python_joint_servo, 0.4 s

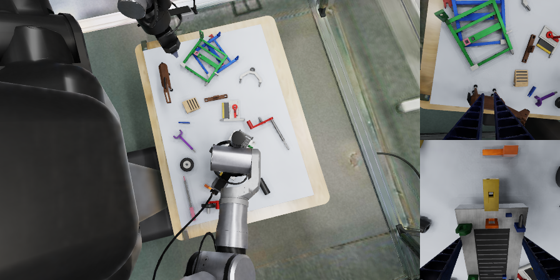R joints -53 -15 71 -74 -43 72 116, 301 13 52, 0 1 -100, -71 70 0, 92. L joints 31 84 -6 -116 71 37 54, 203 408 155, 24 -14 -96, 28 -94 20, 17. Camera 211 -50 995, 4 16 -99, 97 -24 0
right.servo_j([-0.926, -0.263, 1.235, -1.294, -0.753, 1.255, 2.029])
right.gripper.move(0.092)
left.servo_j([0.544, 1.461, -0.109, -2.027, 1.238, 0.648, 0.948])
left.gripper.move(0.017)

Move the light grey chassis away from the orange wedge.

right.servo_j([-0.902, -0.198, 1.258, -1.117, -0.741, 1.152, 1.972])
right.gripper.move(0.050)
